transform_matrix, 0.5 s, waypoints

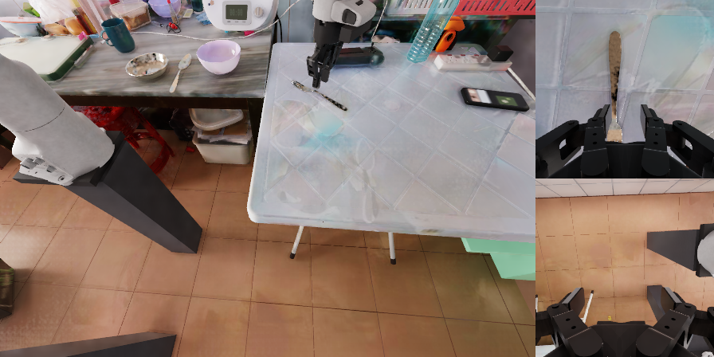R 321 -252 299, -5 1 -100, -100 4 5, 85. L 621 511 74, 1 -2 -100, -63 -78 1, 34. Camera 521 -70 441, -7 54 -84, 100 7 -3
right matrix: -0.043 -0.998 -0.051 0.321 -0.999 0.042 0.014 -0.252 -0.012 0.052 -0.999 0.299; gripper: 0.085
left matrix: 0.779 -0.626 0.014 0.621 -0.626 -0.780 -0.018 0.511 0.022 0.005 -1.000 0.074; gripper: 0.034

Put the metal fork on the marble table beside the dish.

left matrix: 0.777 -0.630 0.000 0.624 -0.630 -0.777 -0.002 0.520 0.001 0.001 -1.000 0.057
